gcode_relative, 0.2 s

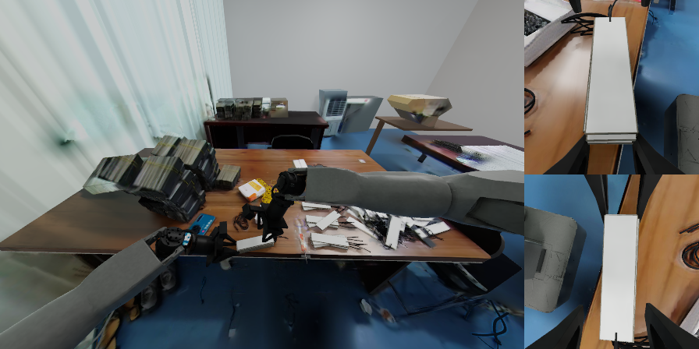R 451 55 75, -17 40 -90, 96 26 -7, 49. L 431 153 15, 19 -82 -54, -98 -22 -1, 35. Base. Camera 154 60 534, 82 -1 -58, -1 -100 0

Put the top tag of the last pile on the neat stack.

T1 G91 G1 X7.8 Y-25.5 Z1.5 A0.0 B0.1 C2.4 S49.8
T2 G91 G1 X0.0 Y0.0 Z0.0 A0.0 B0.0 C0.0 S27.2
